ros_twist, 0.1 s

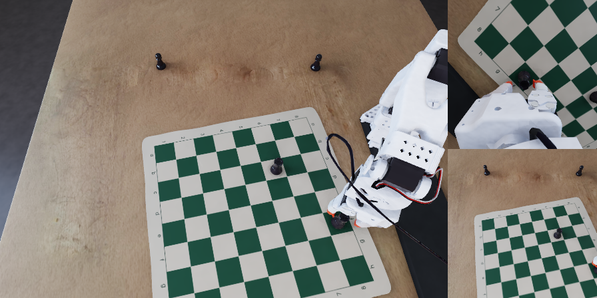R 109 165 36, 0 1 -100, 84 -54 -1, 31. Camera 293 285 493, 0 -48 -88, -100 5 -3

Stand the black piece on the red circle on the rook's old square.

twist: {linear: {x: 0.010, y: -0.003, z: 0.002}, angular: {x: -0.03, y: 0.02, z: -0.04}}
gripper: {position: 0.019}
